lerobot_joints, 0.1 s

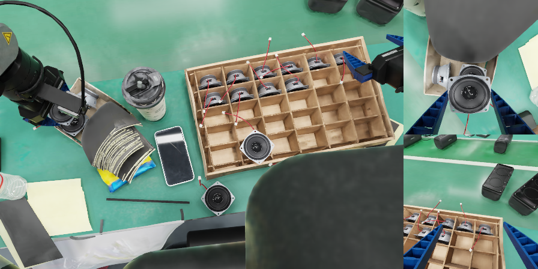R joints -2 -28 -23 -125 132 -73 75, 431 -312 226, 75 23 -62, 29 -96 -1, 101. L joints -76 72 -94 -70 -65 -62 18, 391 377 116, -8 -13 -99, -90 43 2, 66. Camera 122 70 873, 23 -2 -97, -9 -100 0
{"right_j1.pos": -1.7, "right_j2.pos": -28.3, "right_j3.pos": -23.2, "right_j4.pos": -125.3, "right_j5.pos": 131.6, "right_j6.pos": -73.4, "right_j7.pos": 74.7, "right_grip.pos": 100, "left_j1.pos": -76.3, "left_j2.pos": 71.7, "left_j3.pos": -94.4, "left_j4.pos": -70.4, "left_j5.pos": -65.5, "left_j6.pos": -62.3, "left_j7.pos": 18.0, "left_grip.pos": 65}

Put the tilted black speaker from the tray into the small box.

{"right_j1.pos": -1.7, "right_j2.pos": -28.3, "right_j3.pos": -23.2, "right_j4.pos": -125.3, "right_j5.pos": 131.6, "right_j6.pos": -73.4, "right_j7.pos": 74.7, "right_grip.pos": 100, "left_j1.pos": -73.7, "left_j2.pos": 69.1, "left_j3.pos": -95.0, "left_j4.pos": -68.5, "left_j5.pos": -65.9, "left_j6.pos": -59.6, "left_j7.pos": 18.4, "left_grip.pos": 50}
